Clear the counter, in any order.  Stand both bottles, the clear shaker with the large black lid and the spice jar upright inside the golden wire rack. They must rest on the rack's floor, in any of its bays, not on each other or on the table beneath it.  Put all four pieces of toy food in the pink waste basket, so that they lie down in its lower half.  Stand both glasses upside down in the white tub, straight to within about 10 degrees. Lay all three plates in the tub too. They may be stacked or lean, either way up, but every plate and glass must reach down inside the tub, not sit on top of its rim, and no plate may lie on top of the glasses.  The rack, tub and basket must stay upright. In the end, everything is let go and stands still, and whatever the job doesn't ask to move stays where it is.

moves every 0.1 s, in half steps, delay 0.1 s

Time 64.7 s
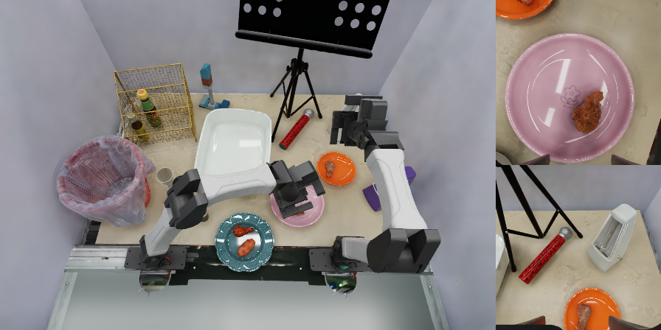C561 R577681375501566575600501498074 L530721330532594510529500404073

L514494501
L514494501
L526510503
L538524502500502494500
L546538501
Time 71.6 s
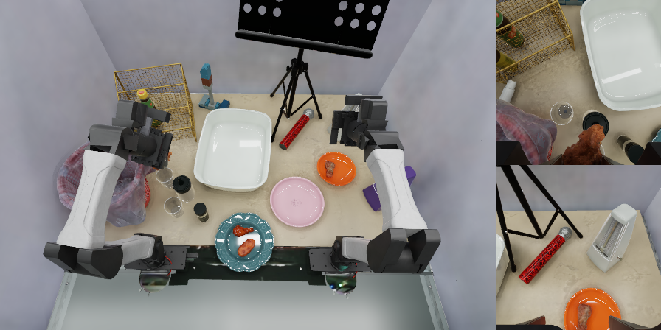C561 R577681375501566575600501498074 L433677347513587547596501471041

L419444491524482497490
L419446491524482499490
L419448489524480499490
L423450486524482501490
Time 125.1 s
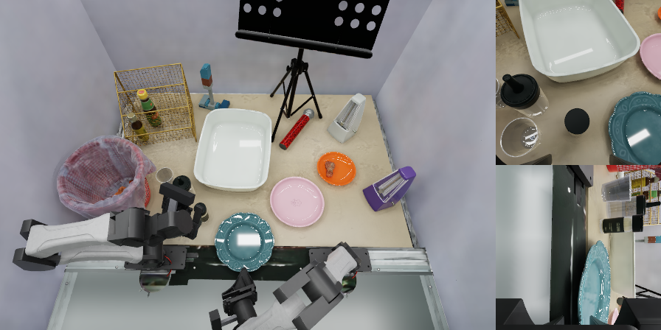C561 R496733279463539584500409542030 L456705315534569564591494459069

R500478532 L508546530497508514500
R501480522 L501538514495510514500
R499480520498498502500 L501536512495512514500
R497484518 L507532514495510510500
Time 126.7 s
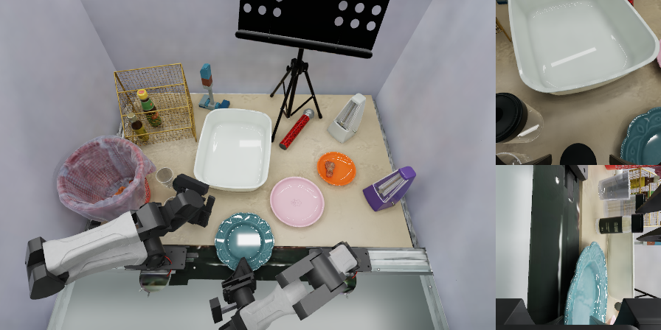C561 R495733286461538584499409541030 L461716326532570564591498458069

R504496500 L498512498496502504500
R502496500 L498512498
R502496498 L498510498
R500494498 L498510498
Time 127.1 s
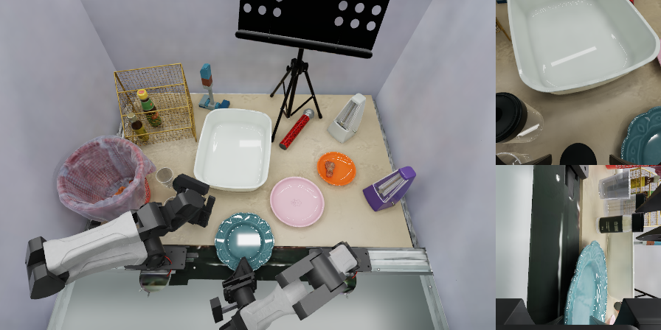C561 R496733286462538584499408540030 L461716326531570564591498458069

R500494498 L498510498
R500494498 L498510498
R500494498 L498510498
R500494498 L498510500
R500494496 L498508500
R498496496 L498506500
hold
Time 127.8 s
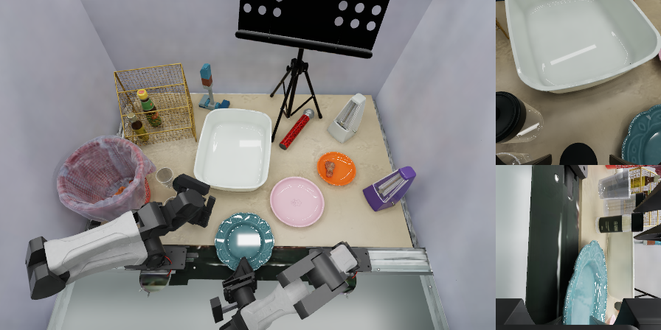C561 R496733286462538584499409541030 L461717326531571563590498457069

hold
hold
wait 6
L500500500500500500460
L500500500500500500460
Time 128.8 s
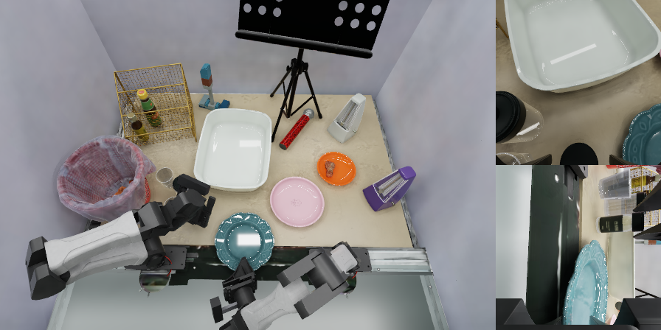C561 R496733286462539584499409542030 L461717326531572563590499457069

L500500500500500500460
L500500498500500500462
L500500498500500500463
L500500500500500500463
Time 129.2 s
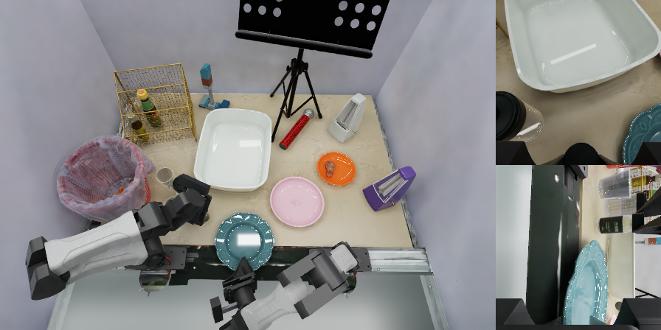C561 R496733286462539584499409542030 L461717326531572563590499457037

L502478500502500498490
L506456502504500494490
L506426502504500494490
L510398505506500492490
L519400509507500488490
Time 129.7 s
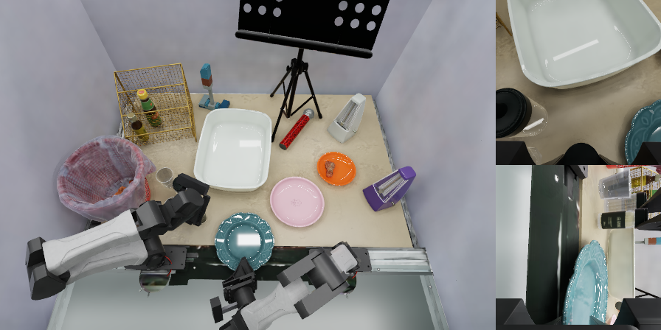C561 R496733286462539584499409542030 L459714325529574561590501457037

L517400513507498488490
L509402514506498492490
L509404516506496492490
L510406535508492492490
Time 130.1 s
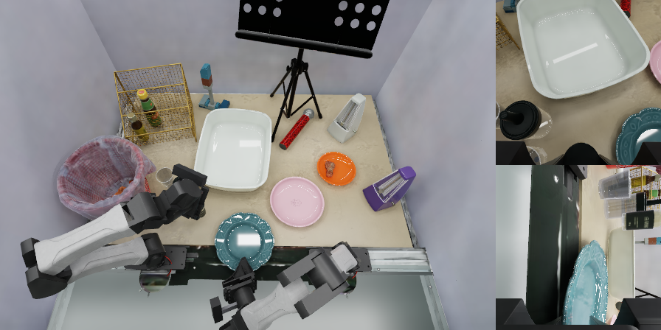C561 R496733286462539584499409542030 L460701326530572562591499458037

L507412550506488494490
L503416558504486496490
L502418564506486496490
L500422568506486496490
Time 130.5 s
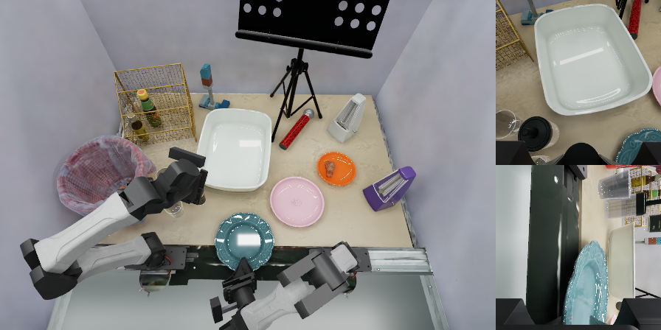C561 R496733286462539584499409542030 L460691334525572565594499466037

L496428568506484498490
L490432571504484498490
L486434573504484498490
L484436573506484498490
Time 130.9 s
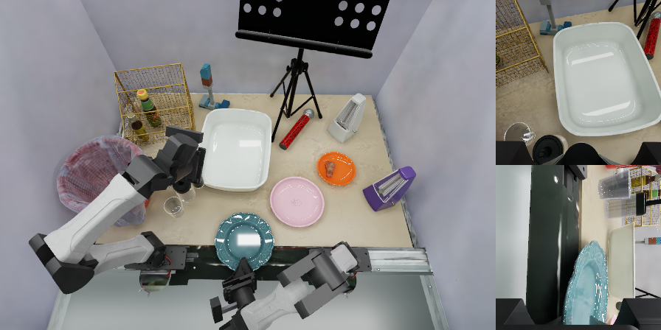C561 R496733286462539584499409542030 L458683346516572567597500477037

R500500500500500500470 L480440573506484498490
R500500500500500500470 L472442572506484498490
R500498500500500500484 L470444572506484498490
R502500502 L466446570506486498490
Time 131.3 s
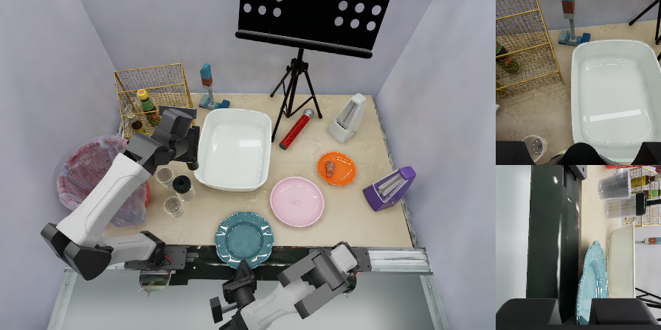C561 R496733286462539584500409542004 L453677359508573568599500488037

L464448570506486500490
L462450568506486500490
L460452568506486500490
L456452567508488498490
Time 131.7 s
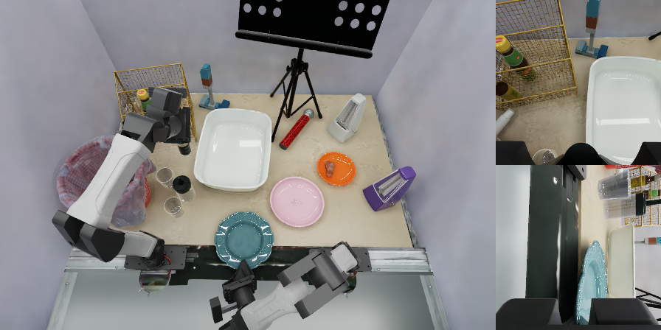C561 R496732286462539584500409542004 L446673371500573568600501499037

L454454567508488498490
R502492502 L452456565506488498490
R502482502 L452458565506490500490
R502476502 L452460563506490500490
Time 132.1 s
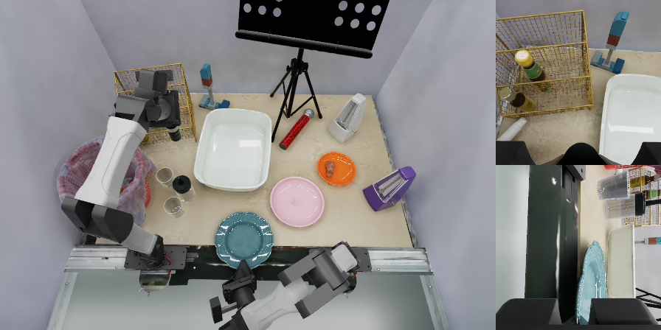C561 R496732286461539584500409542004 L439669380495573568600500507037

R502466500 L450464563506492500490
R500456502 L450468565508492498490
R496448502 L450472565508492498490
R490432501506498504497 L456484569506494498490
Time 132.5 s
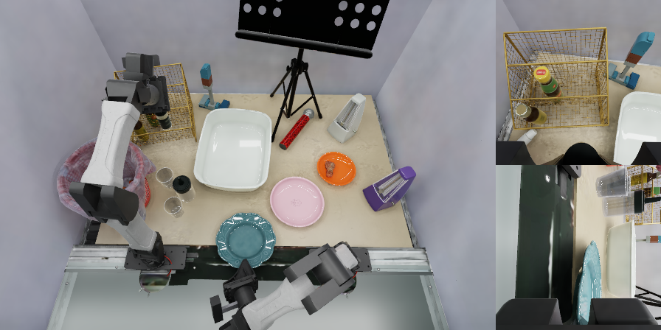C561 R497728286463542583499411545003 L428667393490572568599500515037

R490420503508498504497 L462494572506496500490
R488422505510496505497 L471498560
R486420505510496507497 L485506549
R488424507510496505497 L492502543508502500490
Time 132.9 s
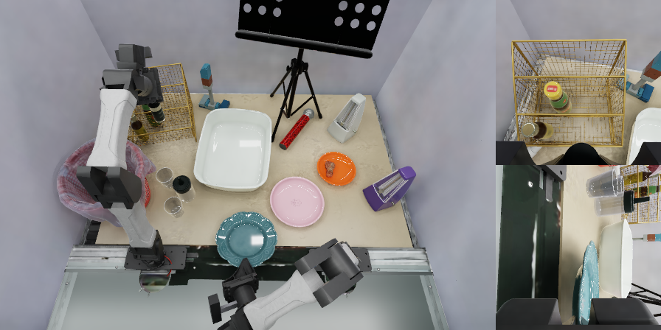C561 R497720285464544582499412547004 L421670403487573567598500519037

R488426507512496505497 L498502536508502500490
R486434507512496505497 L498506528
R488442507512496505497 L497510520
R488448507512496505497 L499514514
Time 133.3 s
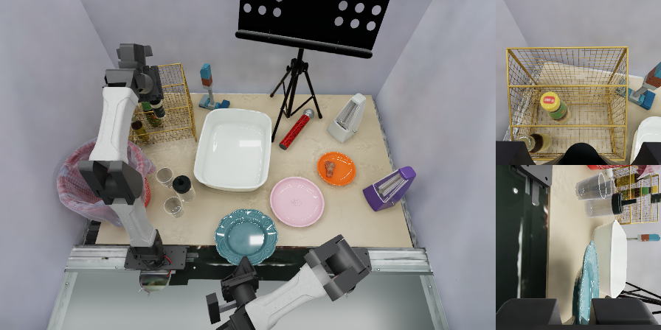C561 R497713285464545582499412548004 L420672408488572569598499519037

R488450509512496505497 L498518508
R488452509512496505497 L498518506
R488452509512496505497 L498514506
R490452509512496505497 L498512506
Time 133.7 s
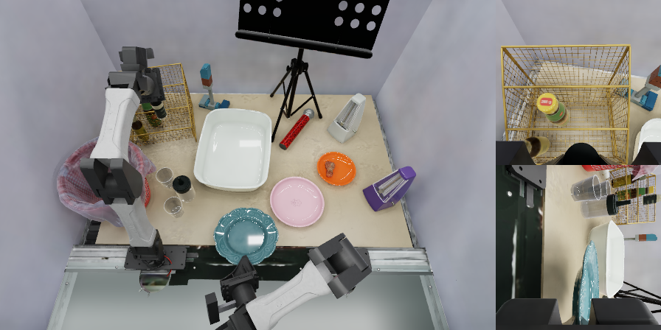C561 R497709285464545582500412548004 L420675409488572569598499518037

R490454509512496505497 L498510504
R490460509512496505497
R488466509512494505497 L498494500
R488468509514494503497 L500486500
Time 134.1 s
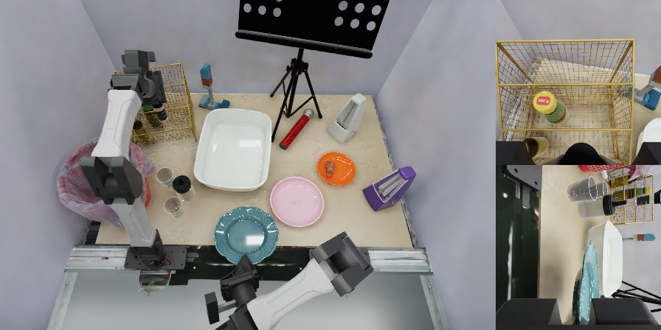C561 R497707285464545582500412548004 L420679410488572568598499518037

R490470509514496503497 L500486500
R490472509514496503497 L500486500
R488472509514494503497 L500486500
R488472509514494503497 L500486500
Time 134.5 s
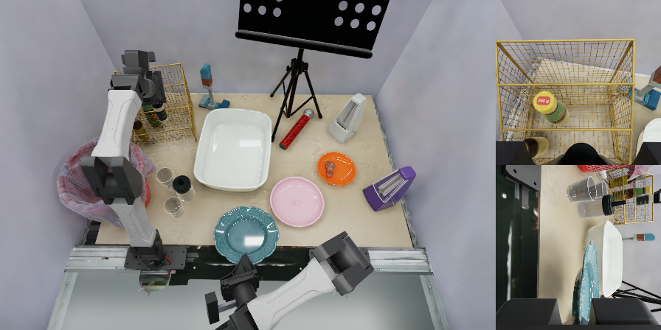C561 R497706285464545582500412548004 L420679410488572568598499518037

R488472509514494501497 L500486500
R488472509514494501497 L500486500
R488472509514494503497 L500486500
R488472509514494503497 L500488500
R490472509514494503497 L500486500
R490472509514494501497 L500488500
R488472509514494503497 L500488500
R488472509514494503497 L500488500
R490472509514494501497 L500488500
R490472509514494501497 L500488500
R490472509514494503497 L500488500
R490472509514494501497 L500488500
R490472509514494501497 L500488500
R490472509514494501497 L500488500
R490472509514494501497 L500488500
R490472509514494503497 L500488500
R490472509514496503497 L500488500
R490474507512496503497 L500488500
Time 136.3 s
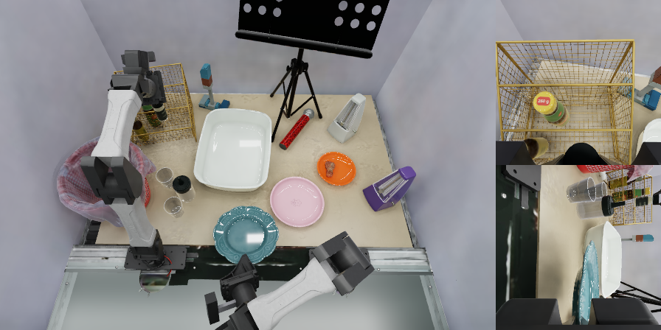C561 R497706285464544582500412547004 L420679410488572568598499518037

R490478507510496503497 L500488500
R490482505510496503497 L500488500
R492482506510498503497 L500490500
R492482504510498503497 L500490500
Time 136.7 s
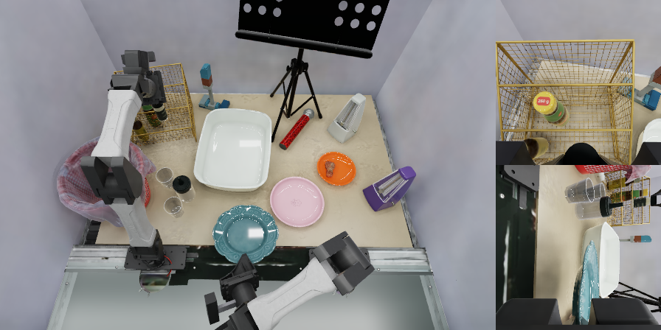C561 R497705285463544582499412547004 L420679410488572568598499518037

R491460517508496504497 L500490500
R490438527508496506497 L500490500
R487428553506494504497 L500492500
R484430573504494502497 L500492500
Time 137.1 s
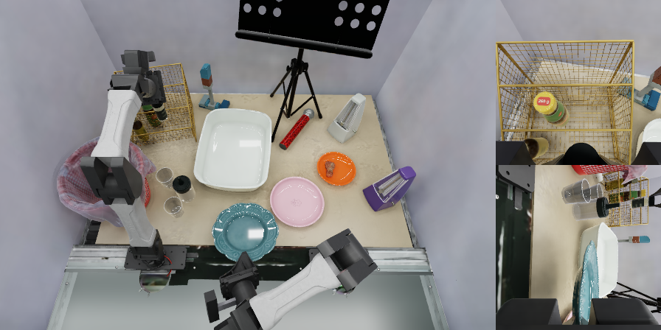C561 R496701287462544581500412548004 L420679410488572568598499518037

R492446575510492493497 L500492500
R507466584515490481497 L500492500
R505482584513488477497 L500492500
R507488580511490475497 L500494500
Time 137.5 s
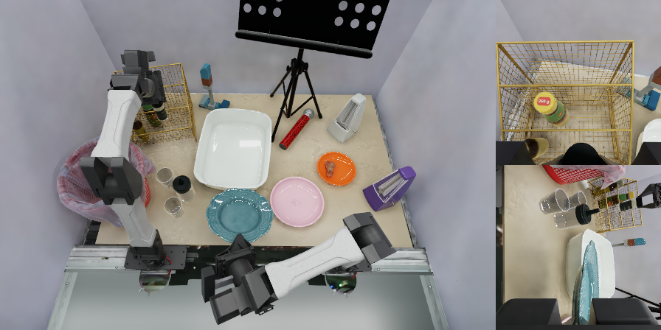C561 R493692298458544579507415551004 L420679410488572569598499518037

R509486584511488475497 L500494502
R505492584509486479497 L500496502
R505496586507486478497 L500496502
R507498588507486476497
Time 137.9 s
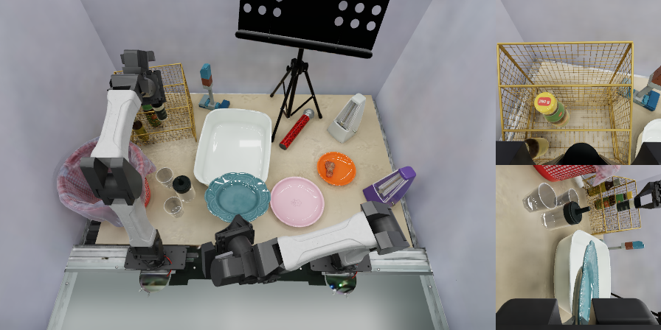C561 R492689312456545578505415552004 L420678410488572569598499518037

R503502588507484478497
R501506584505484482497 L500496502
R501508582503482482497
R499510582501480484497
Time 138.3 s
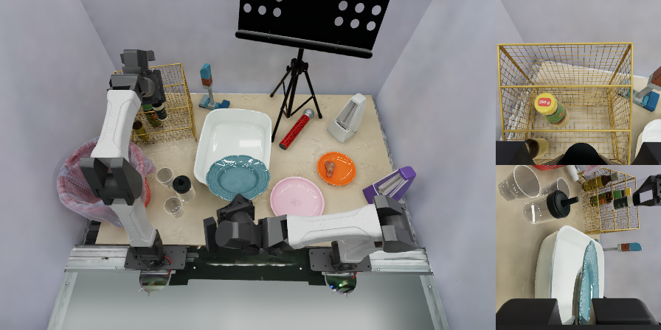C561 R492688325456545577501414551004 L420678410488571569598499518037

R495510580499480488497
R492510579499480490497
R490512577500478492497
R490512577500478494497
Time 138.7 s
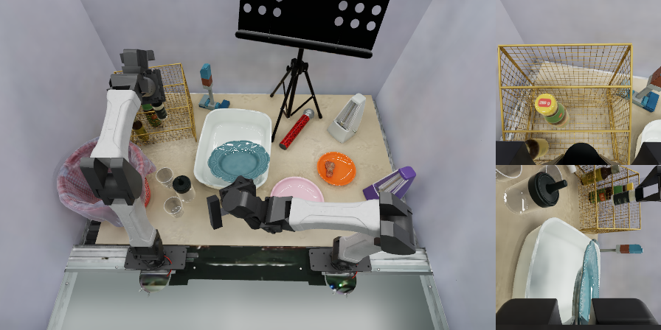C561 R493688342454547575495414551004 L420678410488571569598499518037

R488516577500476494497
R486520577498476494497
R482526575498476494497
R476534575498476494497
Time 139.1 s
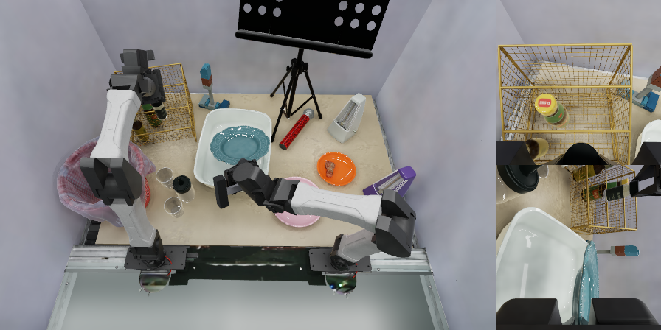C561 R495687355450546573494414550004 L420678410488571569598499518037

R472532578498474496497
R470524578498474498497
R469520580500474502497
R463512582502474506497
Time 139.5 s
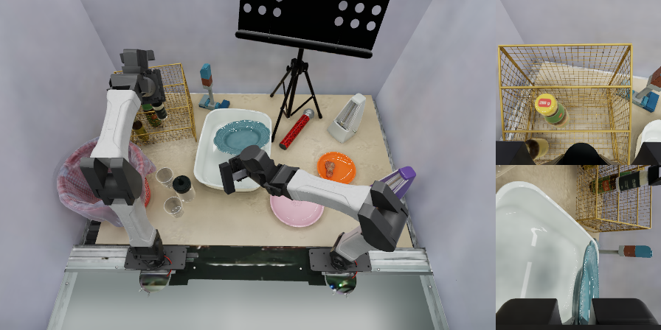C561 R497694370448551569486416553004 L420678410488571569598499518037

R460508574502474508497
R461528560500478508497 L498518506
R461546550500480506497 L495532512
R462542532498482506497 L494536508498498500490
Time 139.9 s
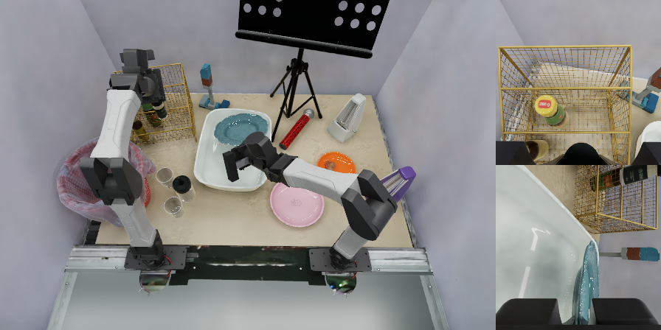C561 R497698381445551566485416552004 L420677411488570570598499518037

R467556520494484504497 L496562494492498500490
R469562516494488504497 L497576490490498501490
R473562514494490504497 L497570486490498499490
R480576509492492500497 L499568484492498498490
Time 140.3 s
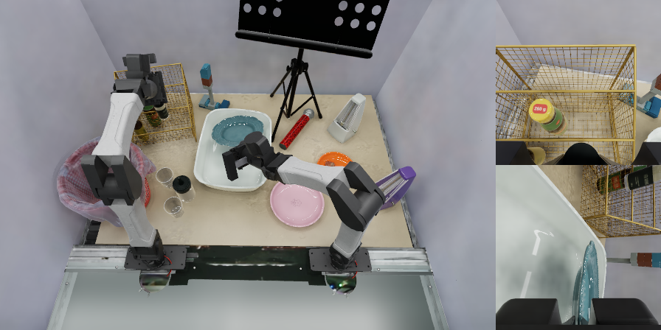C561 R494707385441552562483417553004 L419683413488569571598499518037

R484584507490492499497 L499566488
R488578501488492499514 L499576482494498500490
R492572496484492497500 L499580478492500498490
R492558494486494499500 L499576476490500499490
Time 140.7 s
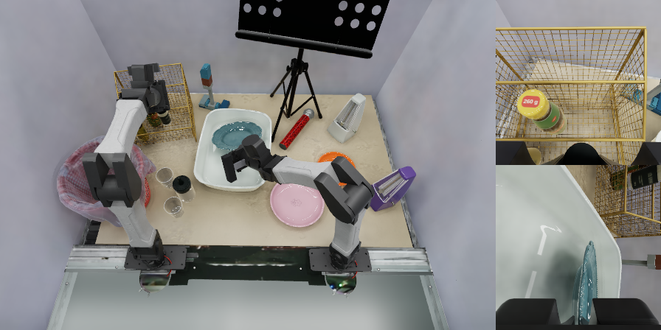C561 R493715387442555561482419556013 L419692414488569571598498518037

R490552493486494501486 L501554478492498498490
R491556490480494499504 L499542482
R491558486474494497509 L499538484
R489556487472494498500 L499542482
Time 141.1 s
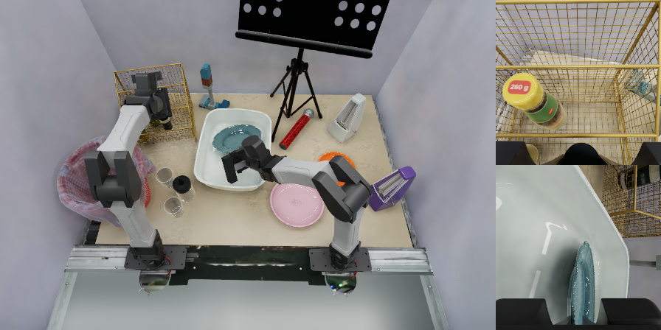C561 R494719386443559558479422559017 L419699413488570570598499518037

R483546491476496501500 L501540480494500500490
R484538495482496505500 L501532482494500500490
R485542491480496503508 L501528484
R487550489476496501508 L501530486
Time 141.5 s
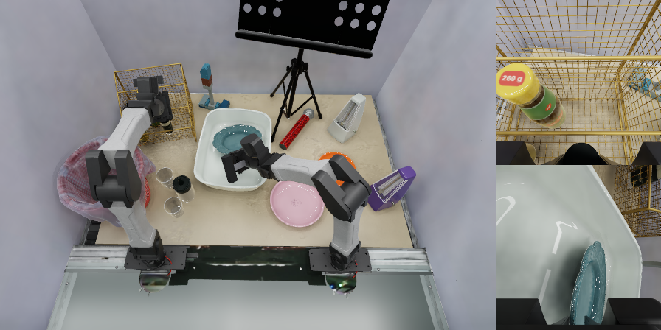C561 R494720385445563554477426563020 L419703412488570570598499518037

R487552489474496501500 L501536484
R487552489474498501500 L501540482494500498490
R487544491478498503500 L501534482494500498490
R486538493484498505500 L501528482494500498490
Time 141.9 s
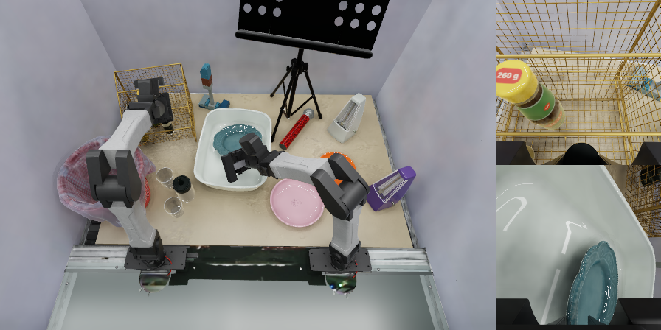C561 R495723384446569549475431568026 L419705412488570570598499518037

R486536495486498505500 L499524484494498500490
R488536495486498505500 L499522484
R486536495486498505500 L499522484
R488536495486496505500 L501522484
R488536495486496505500 L501522484
R488536495488498505500 L501522484
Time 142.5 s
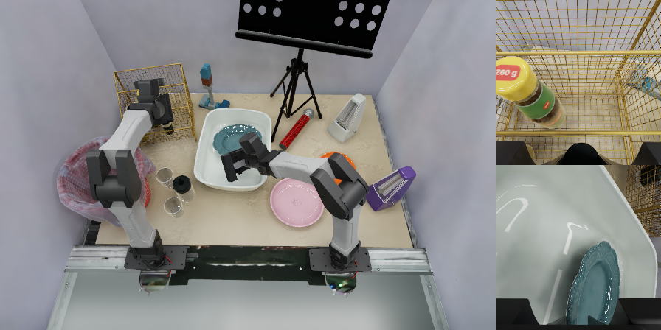C561 R494723384446569548476432569026 L419705412488570570598499518037

R488536495488498505500 L499518488
R488536495488498503500 L500508492
R488536495488498503500 L500506494
R488536495488498505500 L500506496
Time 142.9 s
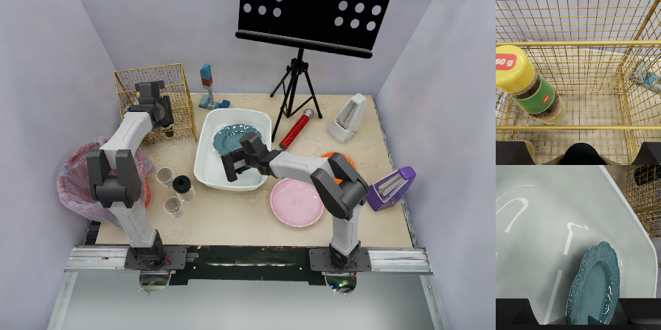C561 R495723384446569548476432569026 L419707411488571569598499518037

R488536495488498505500 L500506496
R488536495488498503500 L500506496
R488536495488498503500 L500506496
R488536495488498505500 L500506496
R488536495488498505500 L500506496
R488536495488498503500 L500506496
R488536495488498503500 L500506496
R488536495488498505500 L500506496
R488536495488498505500 L500506496
R488536495488498503500 L500506498
R488536495488498503500 L500506498
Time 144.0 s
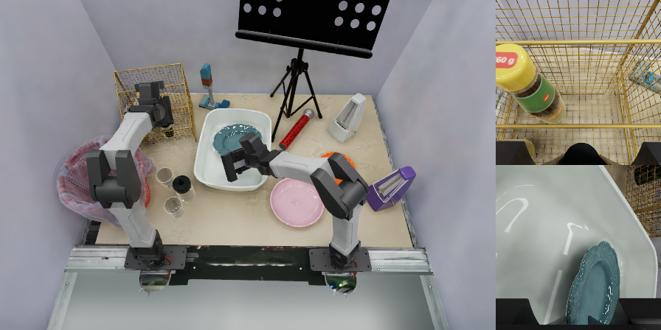C561 R495723384446569548476432569026 L419707410488571569598499519037

R488536495488498505500 L500506498
R488536495488498505500 L500506498
R488542495486498503500 L500506498
R488548495486498501500 L500506498
R488554495486498501500 L500506498
R488556493484498501500 L500506498
R488554493484498501500 L500504498
R488546495486498503500 L500504498
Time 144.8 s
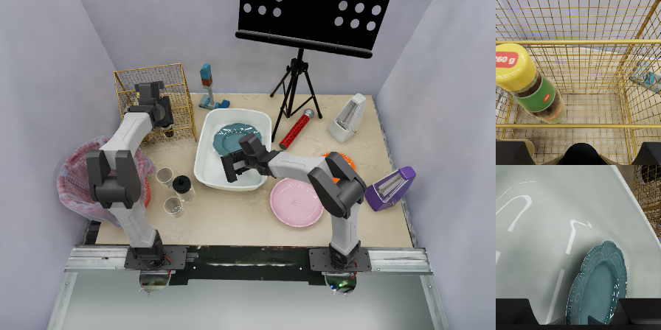C561 R495726384447570547475434570026 L419707410488571569598499519037

R488538495488498503500 L500504500
R488534495488498505500 L500504500
R488534495488498505500 L500504500
R488534495488498505500 L500504498
R488534495488498505500 L500504498
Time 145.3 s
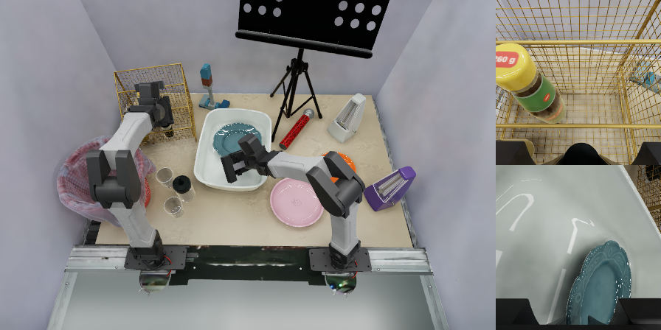C561 R495727384447571547474434571026 L419707410487571569598499519037

R488534495488498505500 L500504500
R490530495490498503500 L500504500
R492516498494498502500 L500504498
R494502500 L500504498
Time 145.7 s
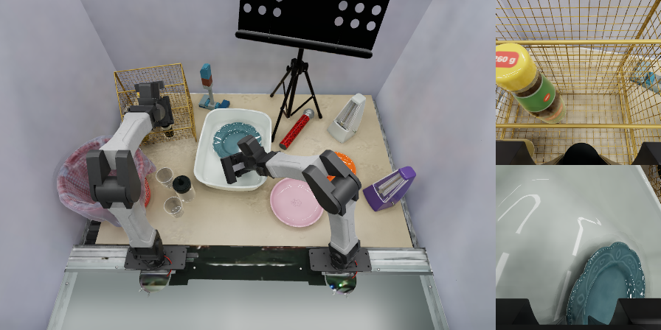C561 R494731383447573543474438574026 L419707410487571569598499519037

R494496502 L500504498
R496498502 L500504498
R496498502 L498504498
R496498502 L498504498
R496498502 L500504500
R496498502 L500504500
L500504500
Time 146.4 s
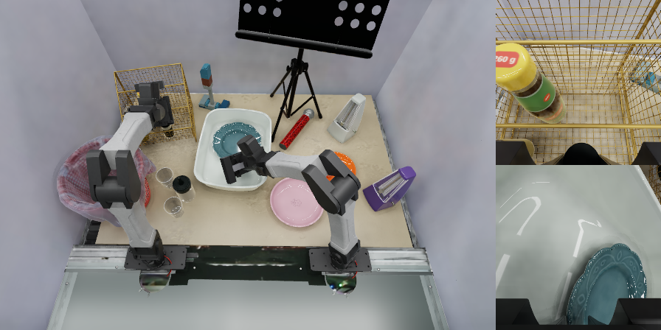C561 R493731383446573542474438574026 L419707410487571569598499519037

L500504500
L500504500
L500504500
L498504500
L498504500
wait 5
R502488500502500502500
R504474498504500504500
R504476498
R504478496
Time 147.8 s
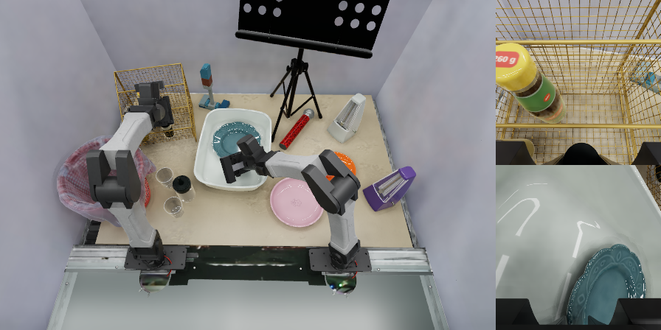C561 R493731383446572542474438574026 L419707410487571569598499519037

R504478496
R504478496
R506478496
R506478496
R506478496
R504480496
R504480496
R506480496
R506480496
R506480496
R506480496
R506480496
R506484496
R506496496
R504506496
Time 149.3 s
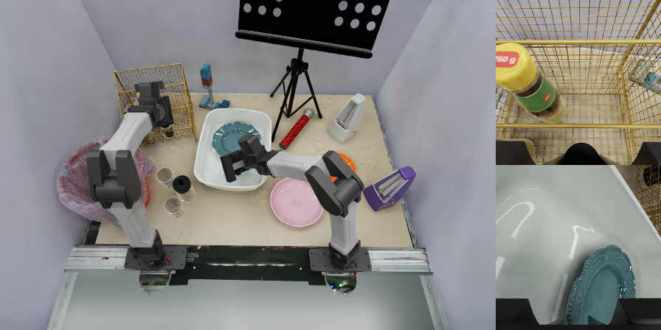C561 R493727384444570544476435572026 L419707410487571569598499519037

R506510494
R504508494
R504510494
R504508496
R504508496
R504508496
R504508496
R504508496
R504508496
R504506496
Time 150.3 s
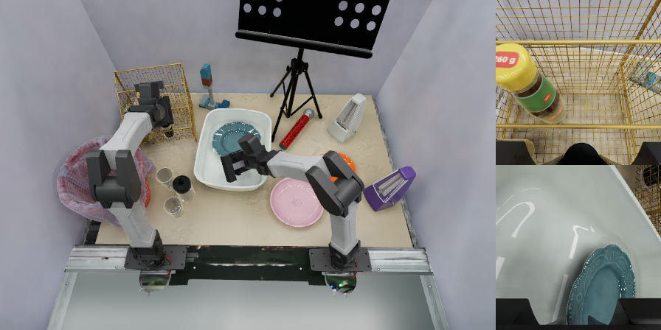C561 R493728383444570544476436573026 L419707410487571569598499519037

R502504498
hold
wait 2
R503498486 L500498502500500500522
R508496471496500500500 L500494504502500500522
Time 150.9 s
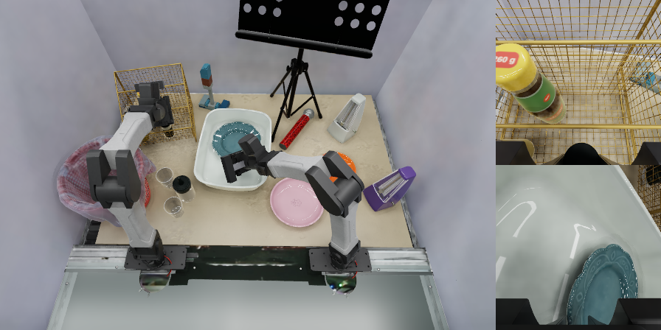C561 R493728383445571544476436573026 L419707410487571569598499519037

R510494461 L500492504502500500521
R508490457494500500500 L502480508508500500500
R506472464494500498500 L506448494510502497500
R502454466494500496500 L507426480512502497500
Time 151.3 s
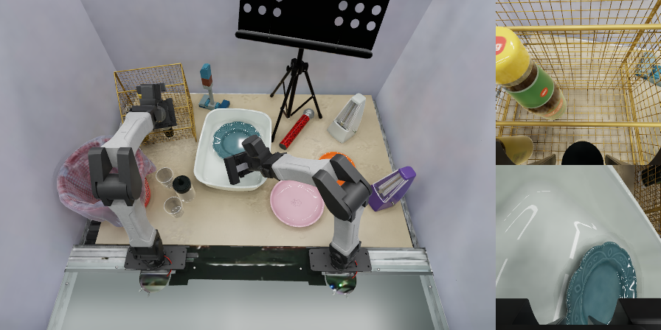C561 R496725379445571544476436573026 L419711409487574566598500520059

R496428470 L512400461514502497500
R489404477502504500500 L515368455520502499500
R484404471506514500500 L523364447526502499500
R485418457508522498500 L535378442528502498500
